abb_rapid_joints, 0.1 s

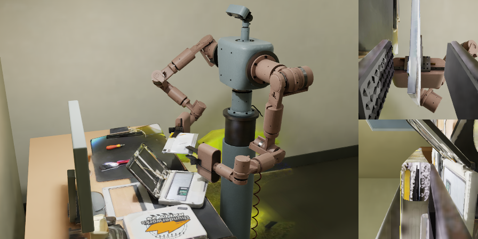R joints -36 89 -50 -100 -58 82 -148, 354 -24 119, 63 77 -1, 0 -1 -100, 2. L joints -84 -103 68 -106 -81 97 -5, 344 162 121, 29 -96 1, 0 1 100, 34. Camera 938 1679 873, -32 -88 -34, -94 34 0
T_ROB_R: MoveAbsJ [-36.0,88.6,-50.2,-99.7,-57.7,82.4,-148.3], vmax, fine, tool0;
T_ROB_R: g_MoveTo 2.4;
T_ROB_L: MoveAbsJ [-83.5,-103.2,68.3,-106.3,-81.3,97.3,-5.0], vmax, fine, tool0;
T_ROB_L: g_MoveTo 34.1;

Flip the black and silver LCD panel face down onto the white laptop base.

T_ROB_R: MoveAbsJ [-35.9,88.8,-50.3,-99.2,-58.2,82.1,-147.7], vmax, fine, tool0;
T_ROB_R: g_MoveTo 0.0;
T_ROB_L: MoveAbsJ [-82.5,-101.7,70.5,-106.3,-82.3,95.1,-5.1], vmax, fine, tool0;
T_ROB_L: g_MoveTo 32.6;
